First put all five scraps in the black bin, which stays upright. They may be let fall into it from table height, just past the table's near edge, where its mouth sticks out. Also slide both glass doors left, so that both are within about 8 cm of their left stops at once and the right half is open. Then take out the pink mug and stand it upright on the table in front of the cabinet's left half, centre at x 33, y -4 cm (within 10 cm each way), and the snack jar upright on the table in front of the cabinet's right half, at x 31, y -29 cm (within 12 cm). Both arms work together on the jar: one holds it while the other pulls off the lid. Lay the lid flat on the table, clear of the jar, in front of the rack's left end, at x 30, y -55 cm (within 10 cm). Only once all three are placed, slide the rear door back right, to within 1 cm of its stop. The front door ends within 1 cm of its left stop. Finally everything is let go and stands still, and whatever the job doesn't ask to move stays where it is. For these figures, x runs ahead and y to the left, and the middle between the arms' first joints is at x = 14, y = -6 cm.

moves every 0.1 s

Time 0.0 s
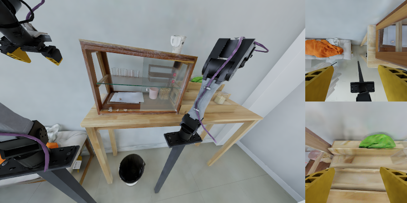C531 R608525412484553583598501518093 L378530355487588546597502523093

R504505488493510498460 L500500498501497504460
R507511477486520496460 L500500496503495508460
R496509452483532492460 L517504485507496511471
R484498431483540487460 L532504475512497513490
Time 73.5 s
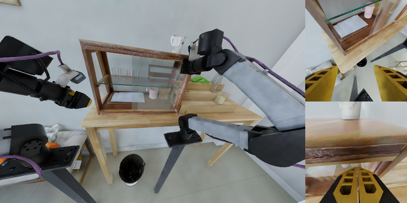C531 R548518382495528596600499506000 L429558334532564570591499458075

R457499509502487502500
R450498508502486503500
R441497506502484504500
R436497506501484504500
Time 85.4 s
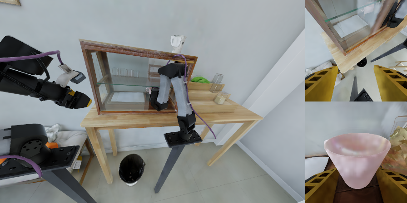C531 R515590427501515599600501499074 L429558334532564570591499458075

R514490476501505502500
R519489465500507502500
R521488458499508503500
R522487457499510504500
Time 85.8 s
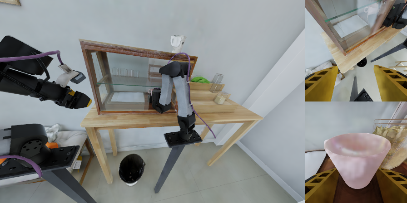C531 R519589419505517598600498495074 L429558334532564570591499458075

R527487453499514505500
R531490449498516505500
R529494450497516504500
R528497454496515503500
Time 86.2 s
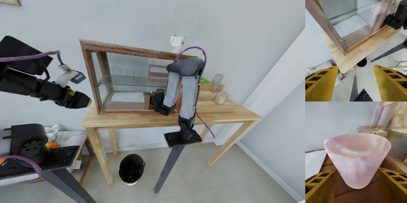C531 R524585404514518597599502485074 L429558334532564570591499458075

R525500461496513502500
R524504464495511500500
R523507468495509498500
R521509469495507497500
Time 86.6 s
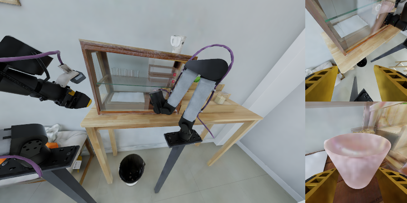C531 R526581393520521596597508478074 L429558334532564570591499458075

R520509471495506497500
R518508472495504497500
R517506474495503498500
R514502475496503500500
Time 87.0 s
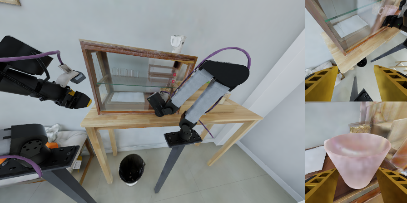C531 R528583386520525595597507478074 L429558334532564570591499458075

R513500476497502501500
R513498475498502501500
R517498474498501501500
R518496474499500502500
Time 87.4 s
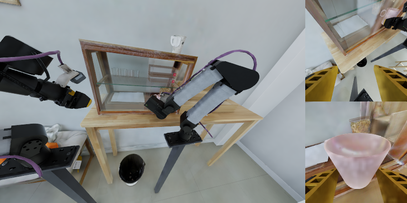C531 R527583378514532594597513481074 L429558334532564570591499458075

R519495474500499502500
R519495473501498501500
R518497473502495500500
R518498474502493499500
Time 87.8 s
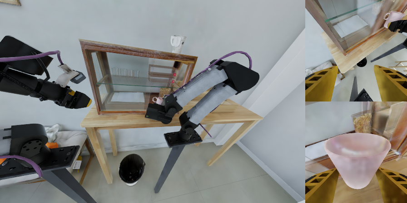C531 R527584370505536593597518487074 L429558334532564570591499458075

R514500476503489496500
R509501478504486494500
R500502481504485494500
R495503483504485493500
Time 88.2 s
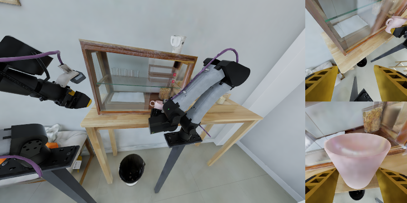C531 R523586360487536592598520507074 L429558334532564570591499458075

R485503485504486494500
R474503484504485496500
R462500484504486497500
R452496483506485497500
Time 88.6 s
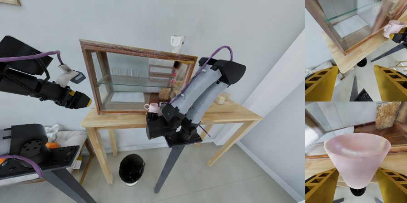C531 R515588355474536590596518520074 L429558334532564570591499458075

R447492485507487498500
R445489487508488499500
R447486491509491500500
R449485495510493500500
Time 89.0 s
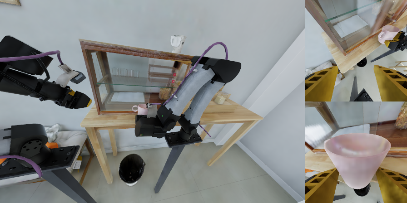C531 R498588350463534587593516533074 L429558334532564570591499458075

R452485498510494501500
R454484499510495502500
R456485500511496503500
R456485499511497504500
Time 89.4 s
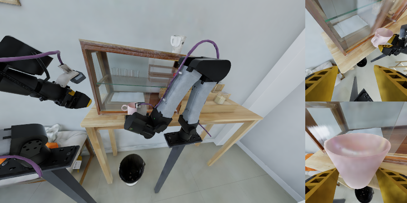C531 R485587350458529586591513540074 L429558334532564570591499458075

R458486500511497504500
R460486501510498505500
R463490503510499504500
R466496504509499503500
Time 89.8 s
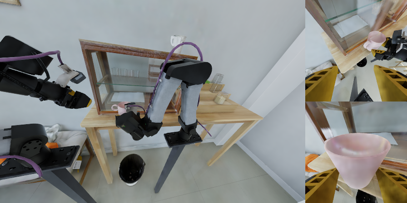C531 R472587349453520586588510546074 L429558334532564570591499458075

R473502504508499501500
R478505504507500500500
R484507503505500500500
R488509503503500500500
